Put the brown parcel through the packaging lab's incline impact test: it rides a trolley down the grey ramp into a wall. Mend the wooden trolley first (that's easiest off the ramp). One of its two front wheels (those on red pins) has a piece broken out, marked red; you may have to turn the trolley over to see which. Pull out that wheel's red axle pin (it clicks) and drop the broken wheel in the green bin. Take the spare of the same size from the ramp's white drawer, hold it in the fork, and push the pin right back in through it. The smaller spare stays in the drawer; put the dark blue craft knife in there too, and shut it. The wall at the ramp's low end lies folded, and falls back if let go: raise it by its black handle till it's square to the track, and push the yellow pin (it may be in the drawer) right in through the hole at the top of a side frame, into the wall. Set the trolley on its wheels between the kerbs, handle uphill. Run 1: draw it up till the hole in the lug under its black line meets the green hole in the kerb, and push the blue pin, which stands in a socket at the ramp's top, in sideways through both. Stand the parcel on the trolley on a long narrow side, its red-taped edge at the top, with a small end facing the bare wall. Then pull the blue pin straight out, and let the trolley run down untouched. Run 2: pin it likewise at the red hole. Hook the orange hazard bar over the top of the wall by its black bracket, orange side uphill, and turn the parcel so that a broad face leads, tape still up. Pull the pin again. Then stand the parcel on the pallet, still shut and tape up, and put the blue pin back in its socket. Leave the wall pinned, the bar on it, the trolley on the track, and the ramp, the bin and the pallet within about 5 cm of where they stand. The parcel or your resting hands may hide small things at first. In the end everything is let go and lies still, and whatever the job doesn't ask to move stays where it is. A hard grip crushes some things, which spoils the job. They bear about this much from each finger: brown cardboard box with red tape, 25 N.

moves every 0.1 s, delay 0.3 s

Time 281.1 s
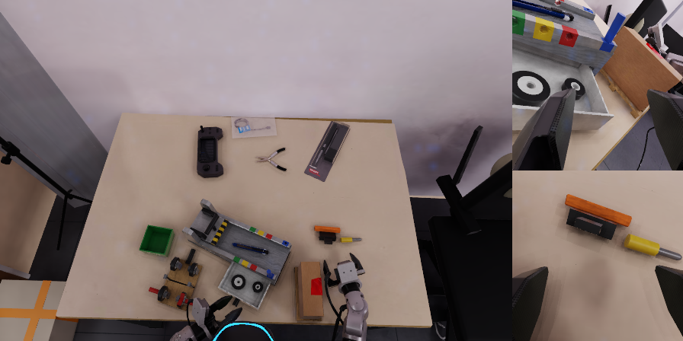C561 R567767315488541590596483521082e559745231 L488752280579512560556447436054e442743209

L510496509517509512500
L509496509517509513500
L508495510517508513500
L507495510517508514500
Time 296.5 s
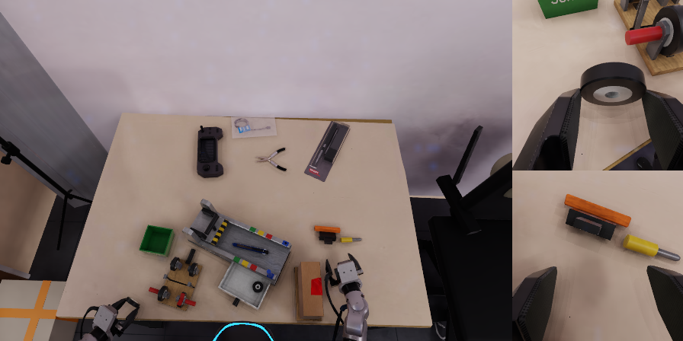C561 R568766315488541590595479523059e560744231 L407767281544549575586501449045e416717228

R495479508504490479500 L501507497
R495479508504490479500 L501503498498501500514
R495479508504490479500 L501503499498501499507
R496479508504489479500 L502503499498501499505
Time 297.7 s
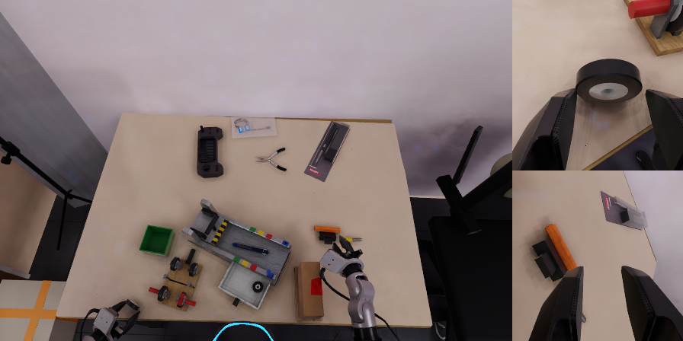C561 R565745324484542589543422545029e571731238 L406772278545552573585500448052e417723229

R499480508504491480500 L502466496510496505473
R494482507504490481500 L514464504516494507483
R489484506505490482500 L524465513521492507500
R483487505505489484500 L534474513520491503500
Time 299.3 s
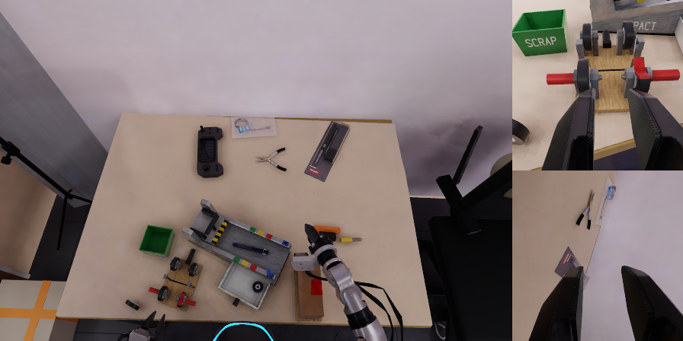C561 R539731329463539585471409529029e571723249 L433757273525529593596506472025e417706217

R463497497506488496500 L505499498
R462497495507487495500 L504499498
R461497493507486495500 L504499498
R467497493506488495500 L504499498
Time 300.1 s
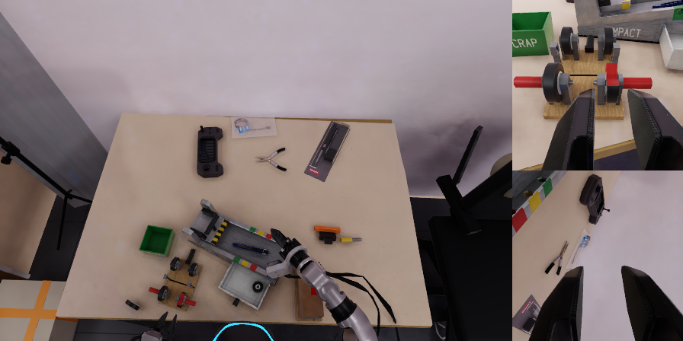C561 R514731326444534575457410509029e566726256 L440758273525526593596502474025e419709214

R469495485507485492500
R476494489506489494500
R477496486506488493500
R474495484506486492500
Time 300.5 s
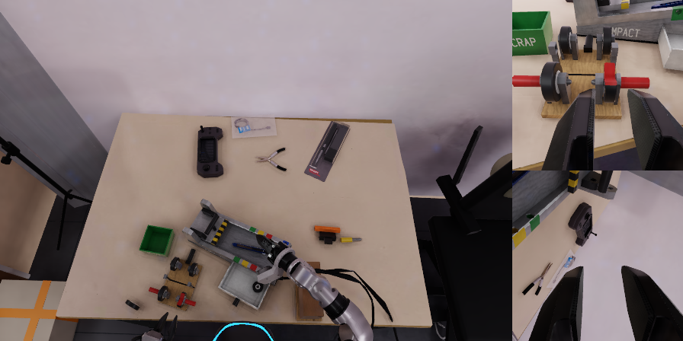C561 R503731322434535567450413496029e564726259 L440757272525526593596502474025e419709214

R466493479508482490500
R465496478508482489500
R467499478508482489500
R468500479508482489500
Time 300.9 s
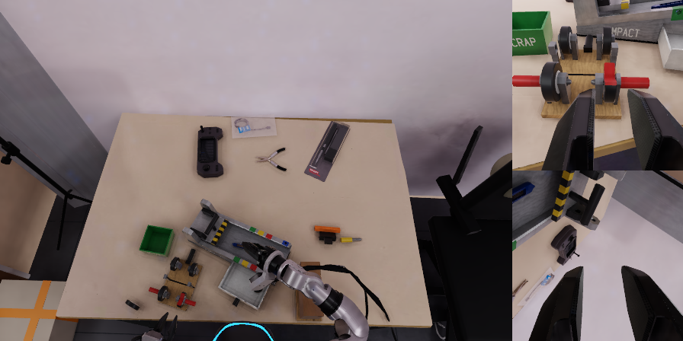C561 R493729317427537557444419481029e561725264 L440757272525526593596502474025e419709214

R472503480508483488500
R474505481508483488500
R476508481508484487500
R477510482509484487500
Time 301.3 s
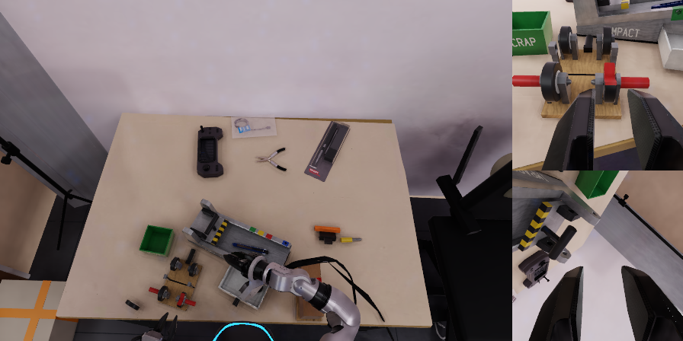C561 R481728308420543543441430461029e556722269 L440757272525526593596502474025e419709214

R480513482509485487500
R482515483510485487500
R484517483510485487500
R485519484510485487500
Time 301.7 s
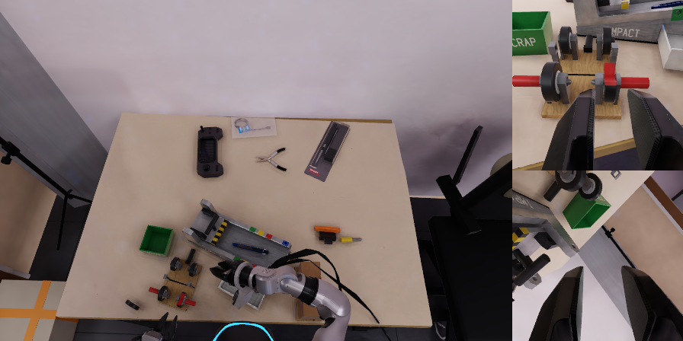C561 R471731301420552530442443442029e549719274 L440757272525526593596502474025e419709214

R487522484511486486500
R489524484511486486500
R490525485512486486500
R491526486512487486500
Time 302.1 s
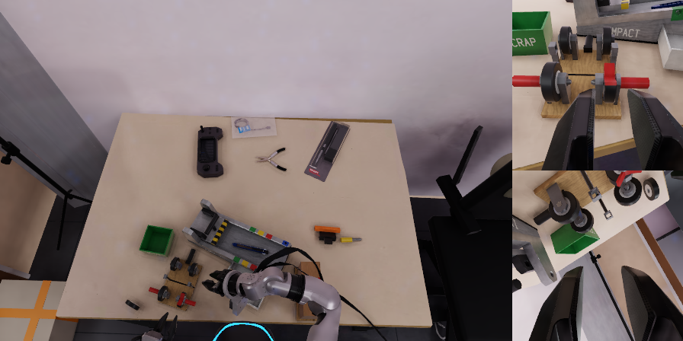C561 R465738293424562520447459426029e543717277 L440757272525526593596502474025e419709214

R491524487511488487500
R493520489510490489500
R494516493509492491500
R496509498506495495500
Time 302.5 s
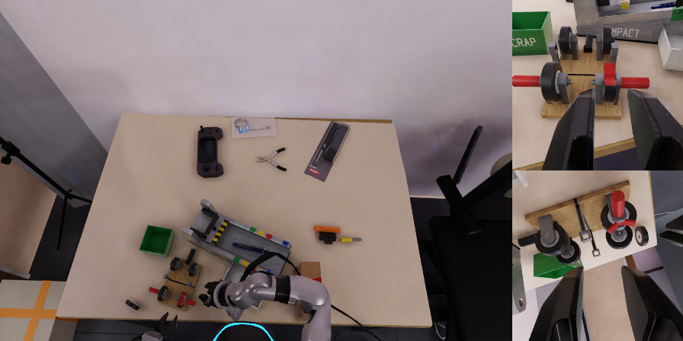C561 R461747286432572515456477413029e536716279 L440757272525526593596502474025e419709214

R496506499505496496500
R496505499504497496500
R495505499505496496500
R495505499504497497500
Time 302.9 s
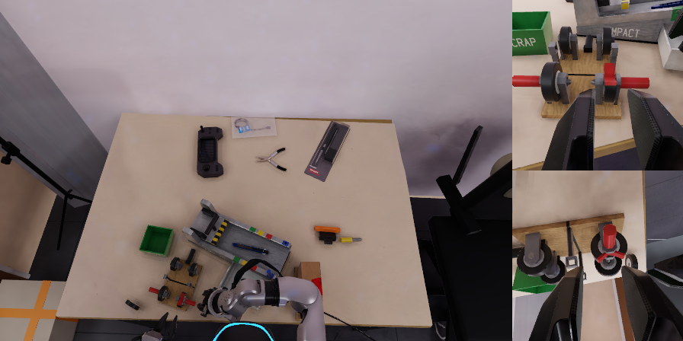C561 R460753282439578514464488407029e531716279 L440757272525526593596502474025e419709214

R496504500505497497500
R495504499504497497500
R495504500504497497500
R496502501503499498500
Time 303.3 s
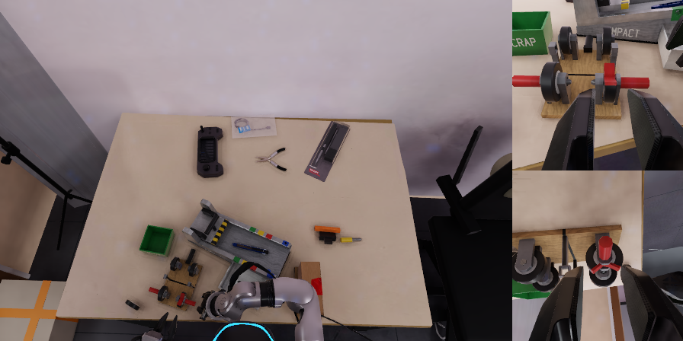C561 R459756280442580513468493405029e528716279 L440757272525526593596502474025e419709214

R497499502
R497497503
R497497503
R497497503
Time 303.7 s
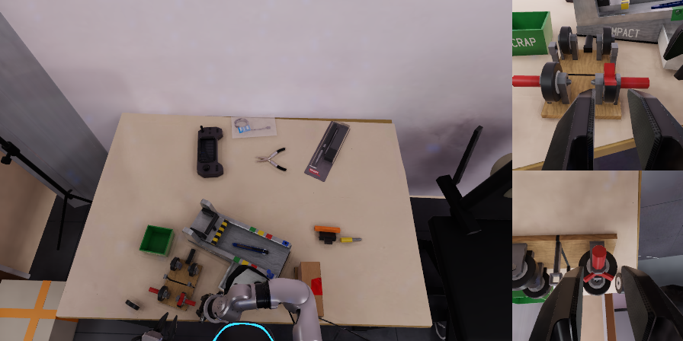C561 R458758278444582513472496404029e526716279 L440757272525526593596502474025e419709214

R497496503
R497497502
R498498501
R498499501
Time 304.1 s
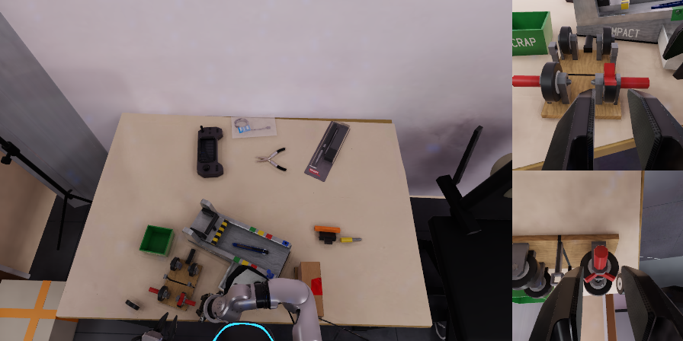C561 R458758279445582514471497404029e526716279 L440757272525526593596502474025e419709214

R499499501
hold
hold
hold
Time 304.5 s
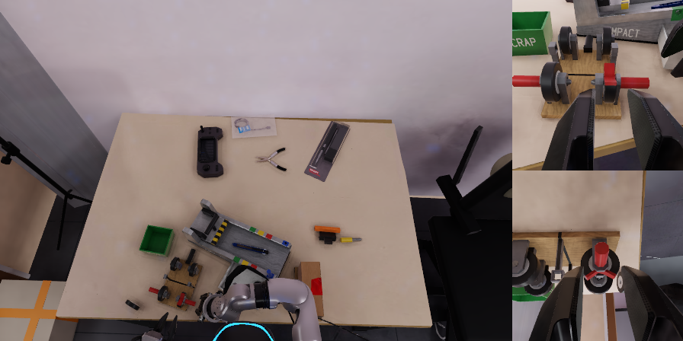C561 R457758279444582515471498404029e525716279 L440757272525526593596502474025e419709214

L503512509
L507524518
L505524514
R490509501501499501500 L503523507496501501500
R480518503 L501519507496501501500
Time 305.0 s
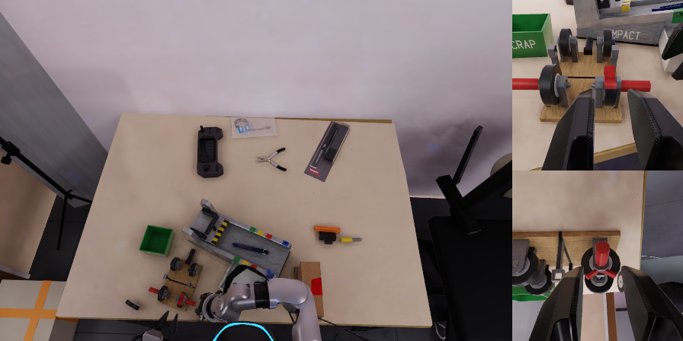C561 R457757279444582515471498404029e525716279 L441758275525524594597502474025e419711214

R484517504 L500513507
R491515505 L499510504
R495514505 L499508503
R494513503 L500506504
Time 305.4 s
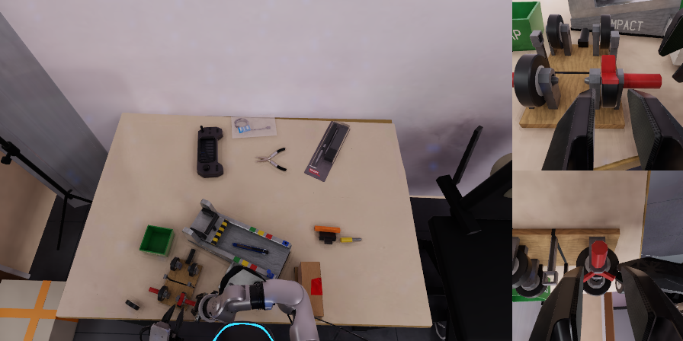C561 R453760279443581514473498404029e522717278 L443765279526525593596502473025e420718214

R495510501 L499504502
R498507500 L499502501500500500476
R500505501 L499501502500500500476
R500504499500500500471 L499500502500500500488
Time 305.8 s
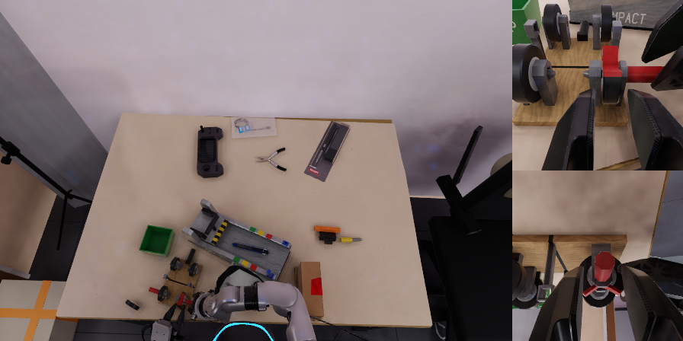C561 R450764281443581516472499404029e519718277 L443768280526527593596502473025e420720215

R500503499500500500471 L499500502500500500490
R500502498500500500485 L499500502500499500490
R501502498500500499489 L500500501500500500490
R501502498500499499489
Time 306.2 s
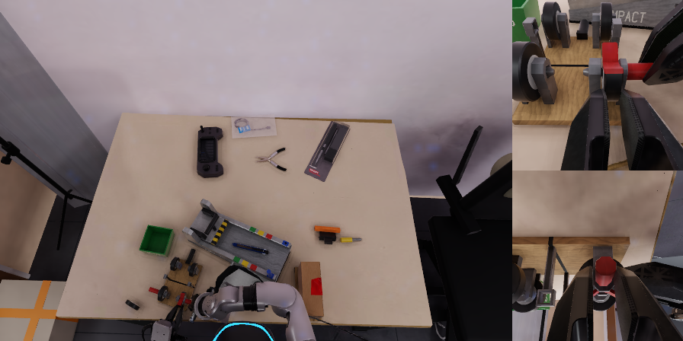C561 R450765281443581516472499404014e518719277 L443768280526527593596502473012e420721215

R501502498499499499489
R504502498
R507502497
R511502496
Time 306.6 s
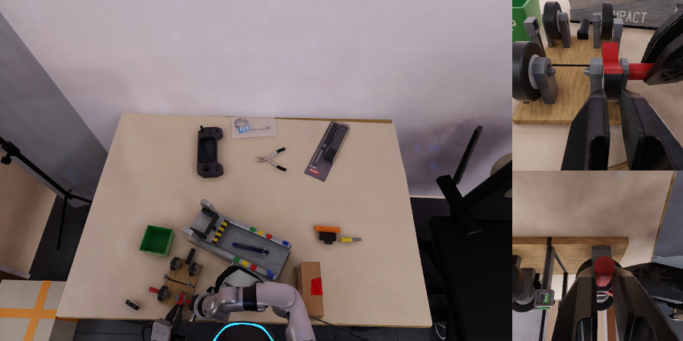C561 R450765281443581516472499404012e519719277 L443768280525527593596502473012e420721215

R514502495
R515501495
R514501495
R512501495
R508501496
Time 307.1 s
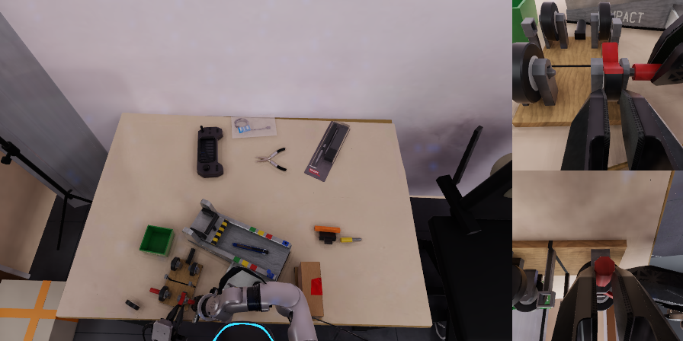C561 R452765281443580517472500404012e521720277 L444768280527527593596501472012e420721215

R507501497
R507500497
R510501497
R510501496
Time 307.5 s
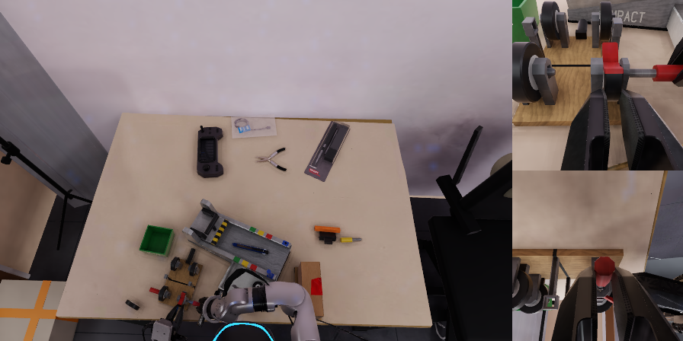C561 R456765280443581517472500404012e525720278 L444768280526527593596501472012e420721215

R507501497
R502499498
hold
hold
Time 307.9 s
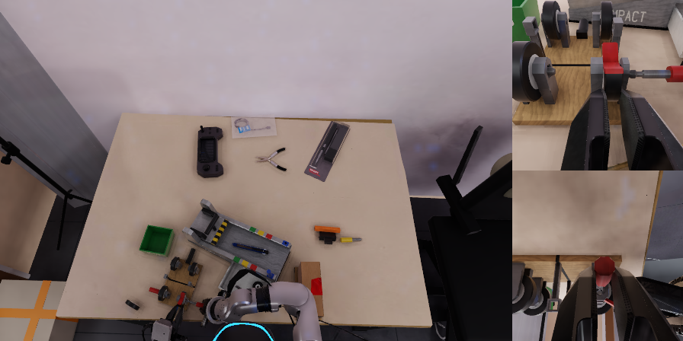C561 R458765279444581516473500404012e527721278 L443768280526527593596502473012e420721215

hold
L500491500
L500482500
L501475502
L502472504
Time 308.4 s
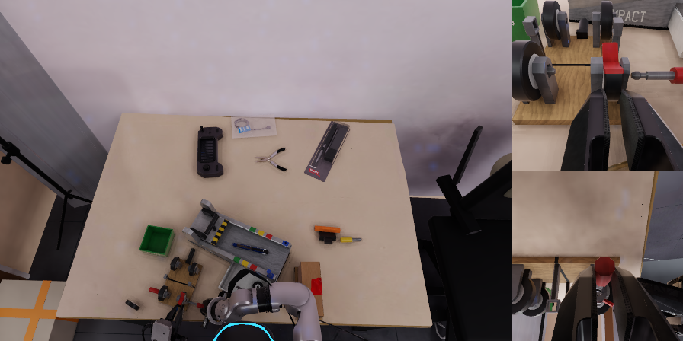C561 R459766278444581516473500404012e527721278 L443768280526527593596502473012e420720215

L501467505503500500490
L499463506
L488469517505502504490
L479477526507504507490
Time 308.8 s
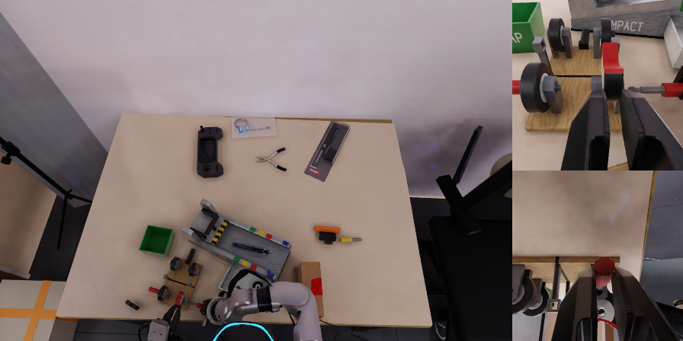C561 R459765278444581515473499404012e527721278 L443761279526529592596502472012e418712217

L472484529507504510490
L469489527505504511490
L467491528506504511490
L465492529506504512490e499505506
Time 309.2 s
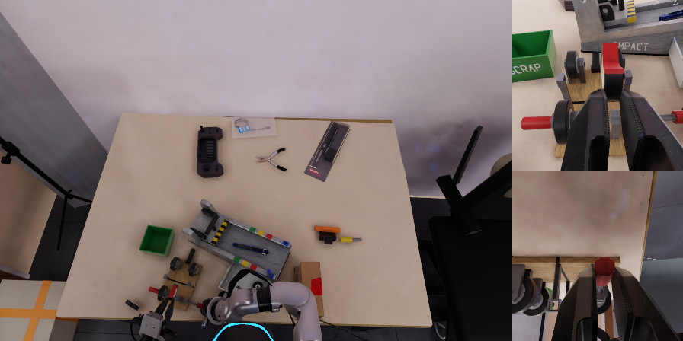C561 R459765278444581515473499404012e527721278 L438752284527528592595510469012e416703224

L475495519504502508490
L474499517500502509490
L472496522501504511490
L469495525501503512490
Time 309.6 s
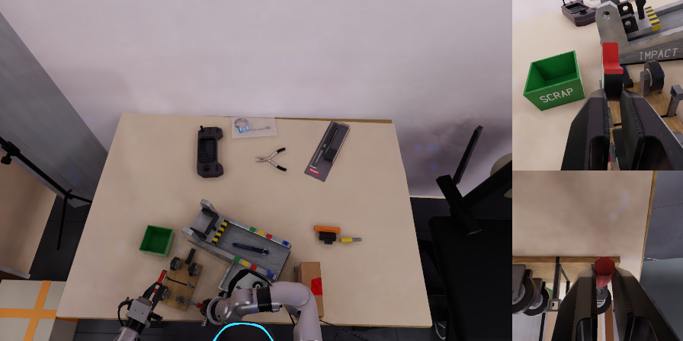C561 R459765278444581515473499404012e527721278 L429749293530525592591523464012e415703229

L469498525498503512490
L470500526495503513490
L473501528491502513490
L477504525487501513490
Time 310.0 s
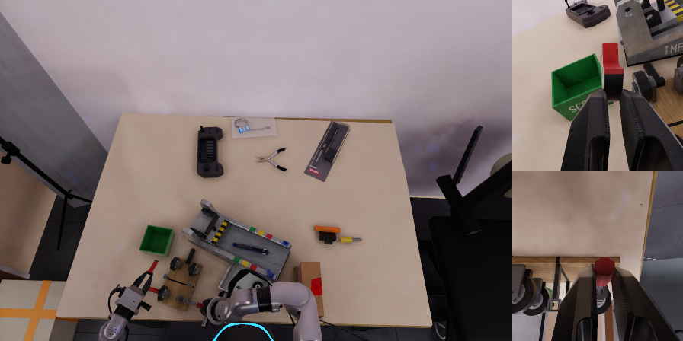C561 R459765278444581515473499404012e527721278 L421748301532527591585534460012e415705231

L487507521483500512490
L492507519481499511490
L497507517479499510490
L499507517478498509490
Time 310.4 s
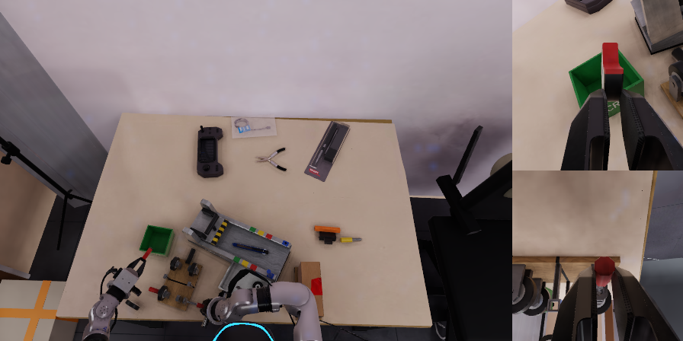C561 R459765278444581515473499404012e527721278 L415748311532540586578541453012e415707236

L499508516477497509490
L499509515477497509490
L497511513476496510490
L494509512476495511490
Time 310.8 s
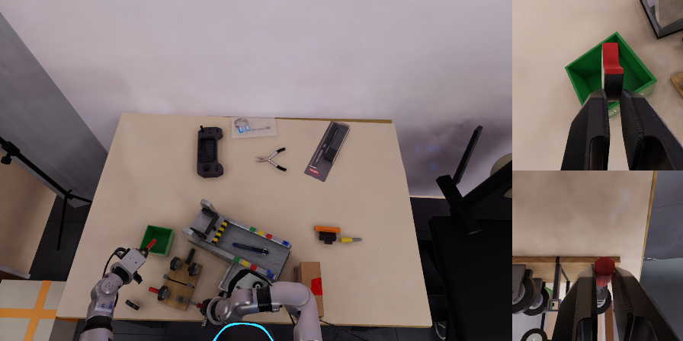C561 R459765278444581515473499404012e527721278 L416750318527561575573538443012e416706243

L493512509479495510490
L492514507482496509490
L491518503489497506490
L492519502496497504490
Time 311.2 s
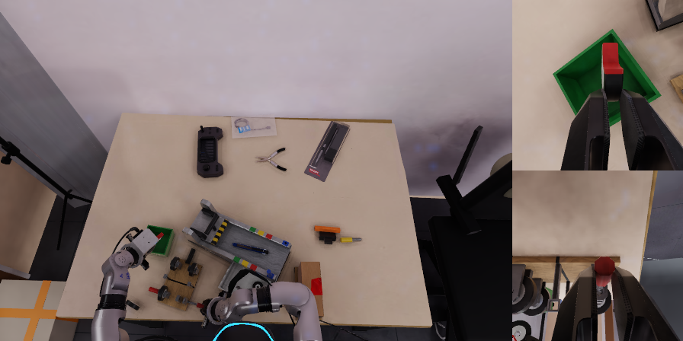C561 R459765278444581515473499404012e527721278 L420753324520580557570529434012e419710253

L494514502
L498506506503499501490
L499498507503500501490
L499495506
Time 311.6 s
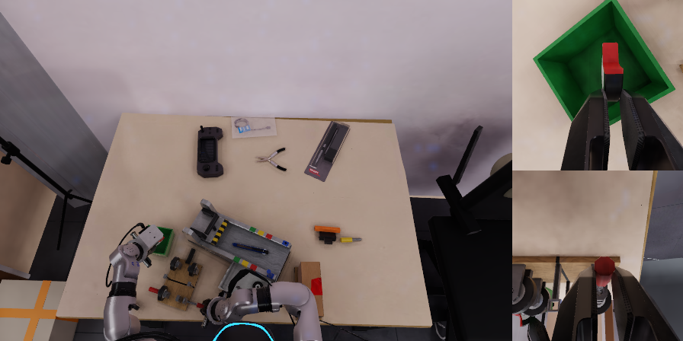C561 R459765278444581515473499404012e527721278 L418762324513588545570524433012e422713260

L499493506503500501518
L499493506503500500518
L499492506503500500514
L499493505
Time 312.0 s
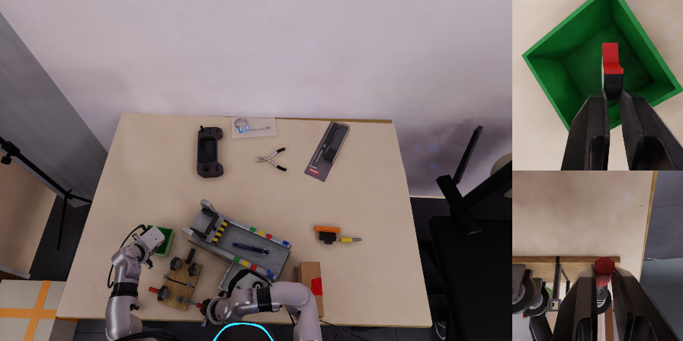C561 R459765278444581515473499404012e527721278 L417764324513588545570524433013e423715260

L500494505
L500495504
L500496502
L499487498500503501500
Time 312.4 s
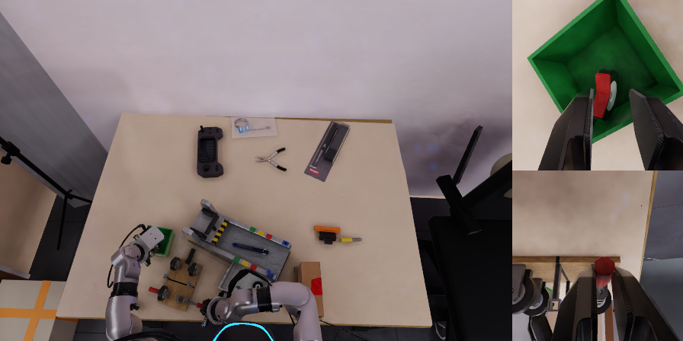C561 R459765278444581515473499404012e527721278 L417764325512588546570525433027e423715260

L499478493499506502500
L496482484496512505500
L496492476494517506500
L495500472493521507500
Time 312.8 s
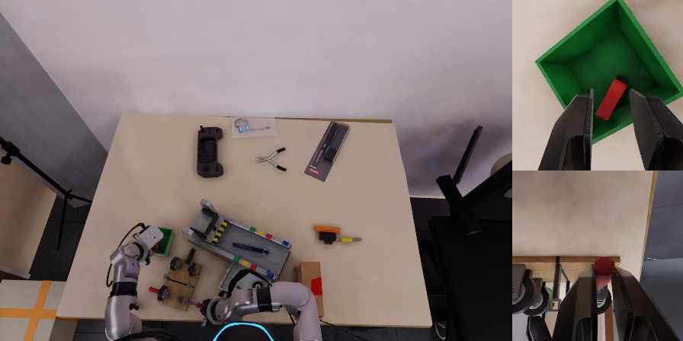C561 R459765278444581515473499404012e527721278 L417761325513587547569526432027e422714260

L495502471493522508500
L496501472493522508500
L495501471493522507500
L494501470493522507500
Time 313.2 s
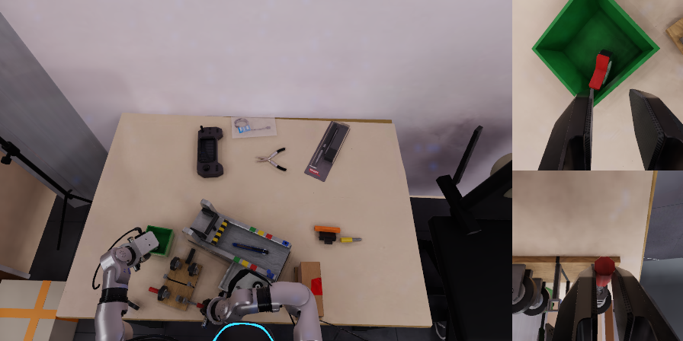C561 R459765278444581515473499404012e527721278 L414757317514591539553526419027e420709255

L494501470493522507500
L493500470493521507500
L494501470493521507500
L494501470493521507500
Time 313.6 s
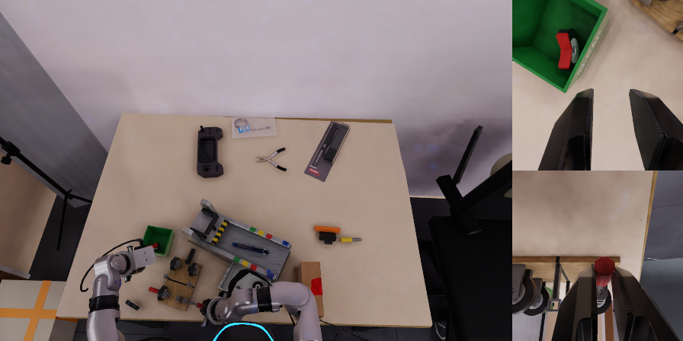C561 R459765278444581515473499404012e527721278 L412757308515595528528524407027e418706251

L493501470492521508500
L493501470492521507500
L492501469492521507500
L492501470493520507500
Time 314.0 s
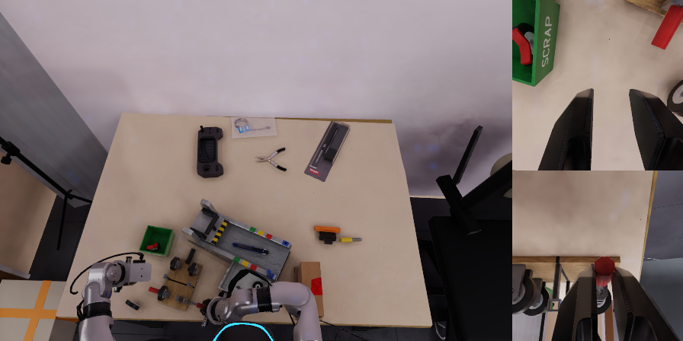C561 R459765278444581515473499404012e527721278 L410756298512598518501518402027e417703247

L493501474494517506500
L495501478495514504500
L497502486496508502500
L496501488497506502500
